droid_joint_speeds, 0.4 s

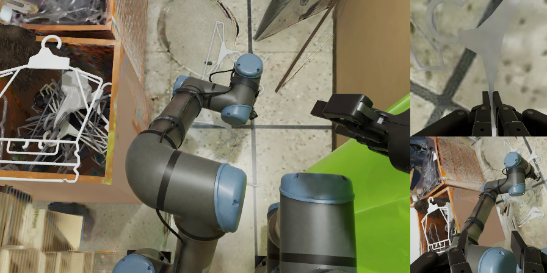R joints -1 -95 10 29 -63 -78, 255 -155 741, 46 48 -75, -22 -75 -62, 50. L joints -105 -121 -100 -52 88 -137, 544 -87 14, -6 -2 -100, 85 53 -6, 6. Camera 74 0 1211, 30 3 -95, 5 -100 -2

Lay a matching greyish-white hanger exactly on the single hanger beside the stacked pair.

[0.00, 0.00, 0.00, 0.00, 0.00, 0.00, 0.43, 0.00, 0.14, 0.06, -0.20, 0.00, 0.00, 1.00]
